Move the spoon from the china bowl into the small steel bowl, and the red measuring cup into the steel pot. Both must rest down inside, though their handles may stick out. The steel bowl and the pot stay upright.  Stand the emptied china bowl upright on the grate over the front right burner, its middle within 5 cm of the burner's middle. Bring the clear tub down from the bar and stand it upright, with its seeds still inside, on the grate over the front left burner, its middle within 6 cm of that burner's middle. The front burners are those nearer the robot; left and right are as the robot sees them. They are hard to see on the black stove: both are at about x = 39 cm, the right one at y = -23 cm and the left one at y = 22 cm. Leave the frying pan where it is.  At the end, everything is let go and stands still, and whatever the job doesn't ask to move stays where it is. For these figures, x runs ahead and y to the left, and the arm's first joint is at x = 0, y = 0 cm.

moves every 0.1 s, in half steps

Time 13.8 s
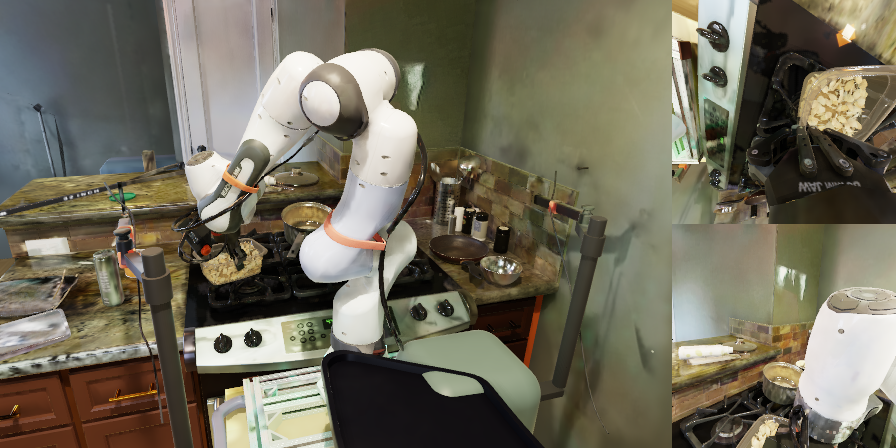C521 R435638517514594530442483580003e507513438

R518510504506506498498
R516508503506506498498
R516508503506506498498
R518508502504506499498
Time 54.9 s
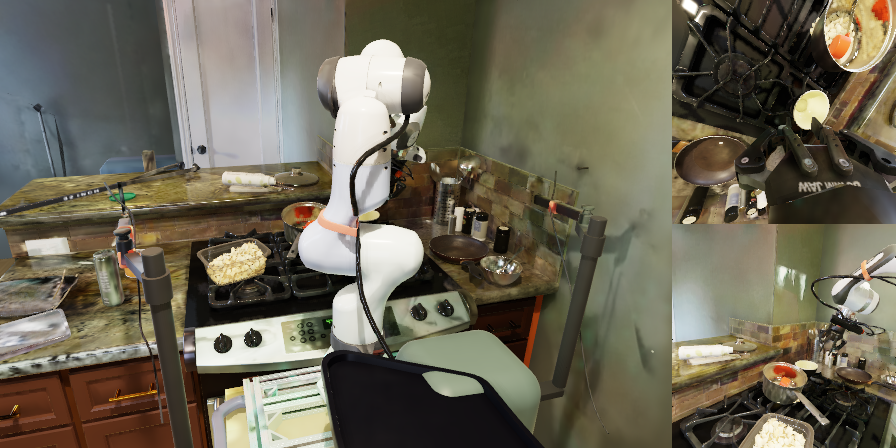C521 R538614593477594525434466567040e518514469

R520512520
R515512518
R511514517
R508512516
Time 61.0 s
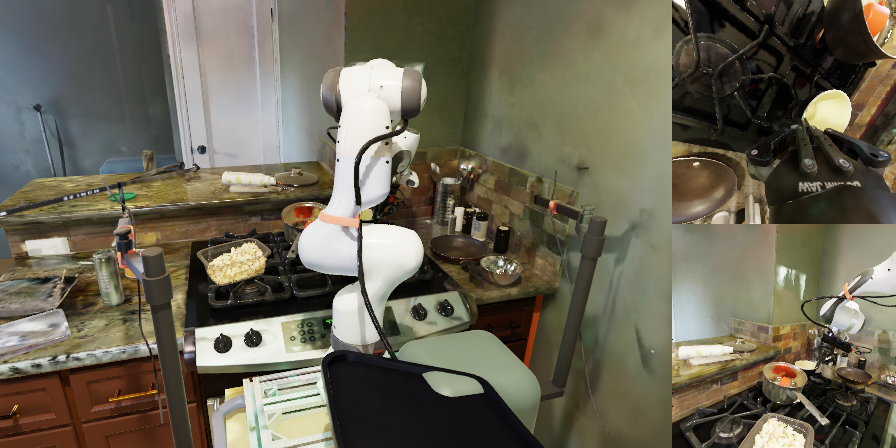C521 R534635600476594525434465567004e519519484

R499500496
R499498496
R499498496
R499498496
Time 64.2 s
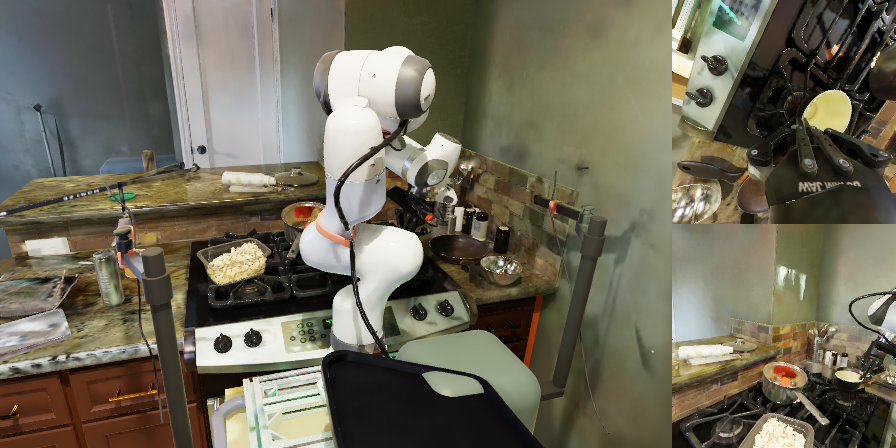C521 R552634551475594522434467567004e516512449

R505518502506502498497
R506514504506502500497
R505508507508502499497
R505506507508500499497
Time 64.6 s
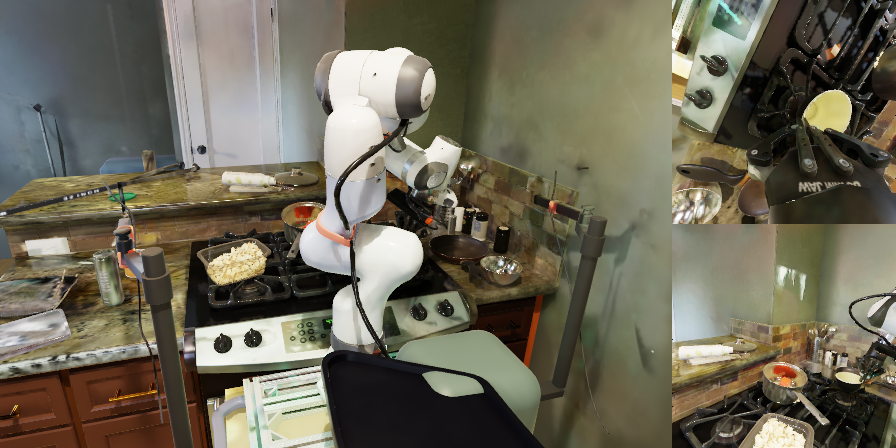C521 R552636551474594522434466567004e517512450

R504504505506500498497
R502504506506500498497
R502504506506500498497
R501504504
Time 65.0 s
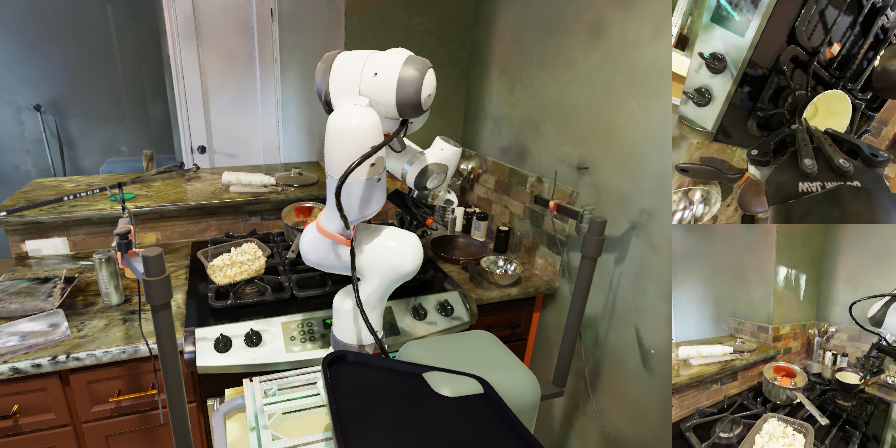C521 R553636551475594523434466567004e517512450

hold
hold
hold
R497502499500500500536
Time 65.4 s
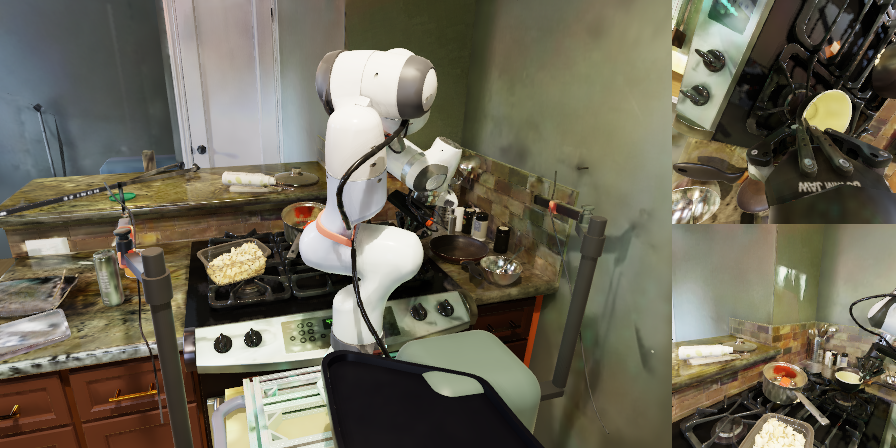C521 R553636552475594525434465566005e517512450

R497500499500500500536
R499502496500500500534
R499500498500500500525
R512454487500500500516
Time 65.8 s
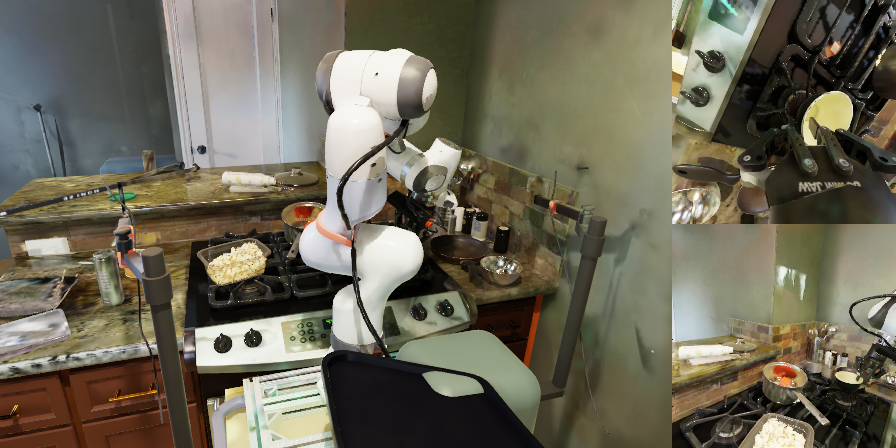C521 R553636551475594525434465566036e517512449

R526406478500500500508
R536364465
R545338454
R532374460
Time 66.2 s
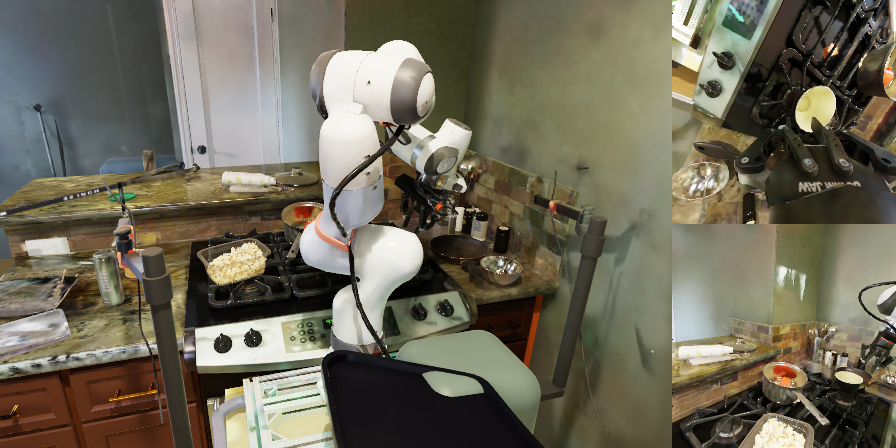C521 R557620549475593526433463564040e514513440

R520424467
R507470478494504500500
R505494483491504499500
R505502485489504500500
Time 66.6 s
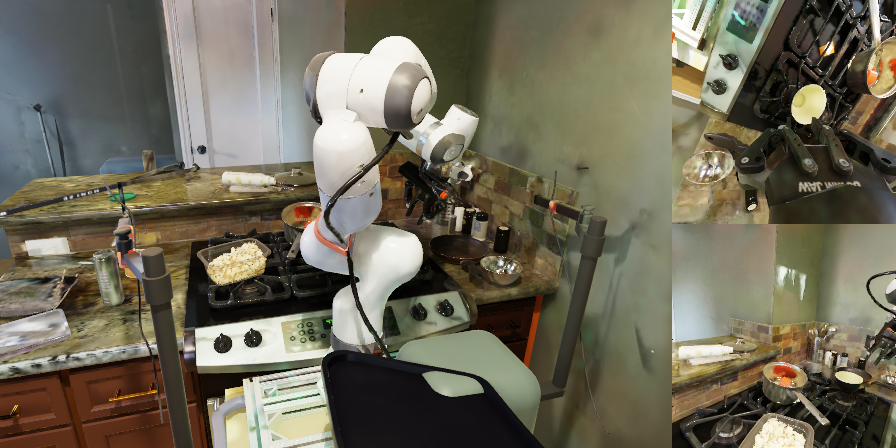C521 R558614547475593528433462564040e512513435

R505502485489504500500
R507500489491502499500
R507496495
R506496500
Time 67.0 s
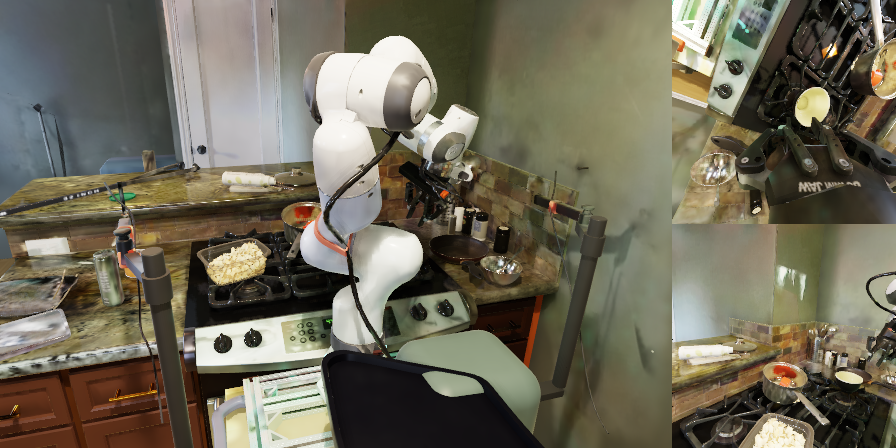C521 R559614545475594525434465566040e512513435

R503496503
R501498504
hold
hold
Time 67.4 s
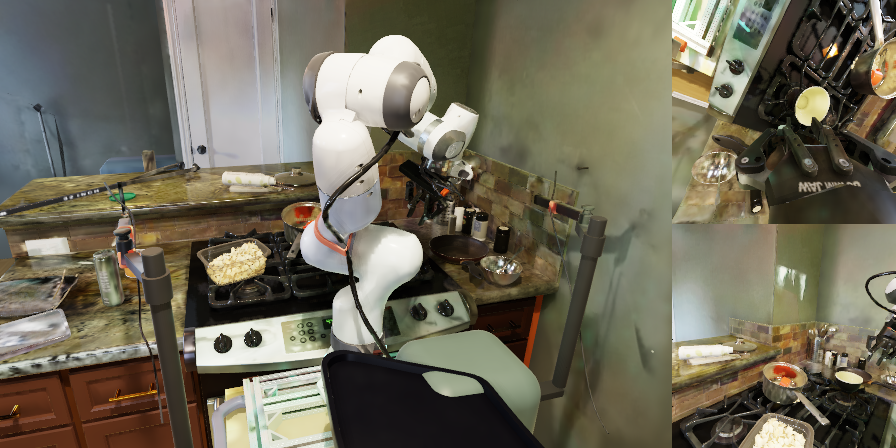C521 R559613545475594524434465567040e512513435

hold
hold
hold
hold
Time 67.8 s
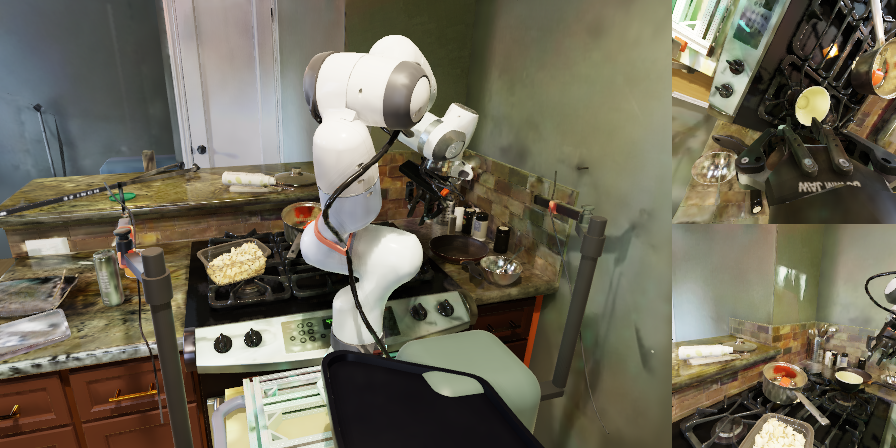C521 R559614545475594524434466567040e512513436

hold
hold
hold
hold
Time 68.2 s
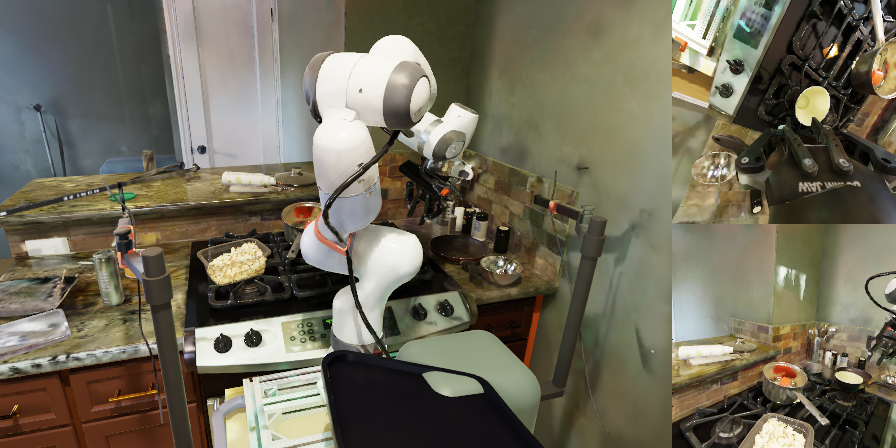C521 R559614545475594524434466567040e512513436

hold
hold
hold
hold
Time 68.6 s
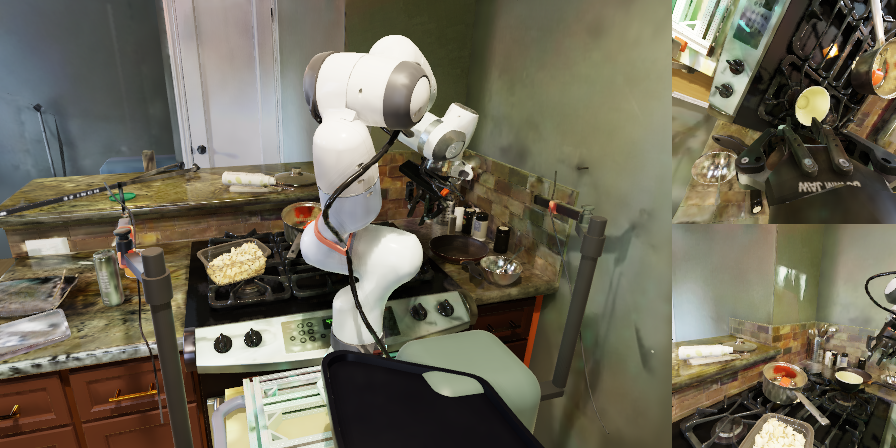C521 R559614545475594524434466567040e512513436

hold
hold
hold
hold
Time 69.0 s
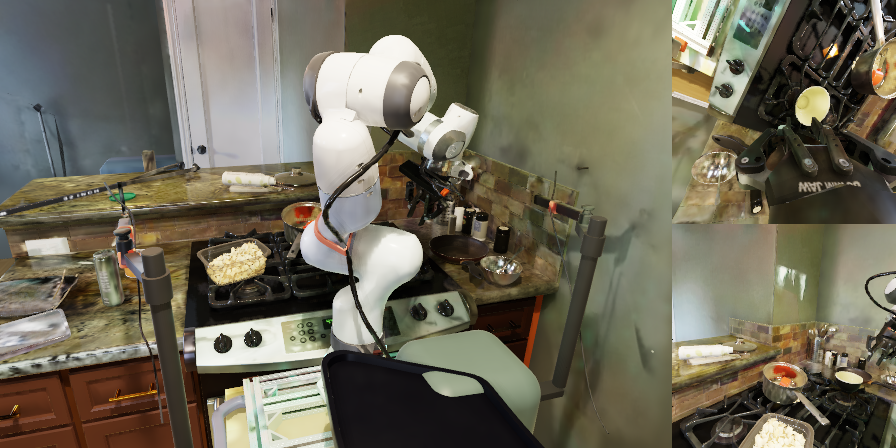C521 R559614545475594524434466567040e512513436

done
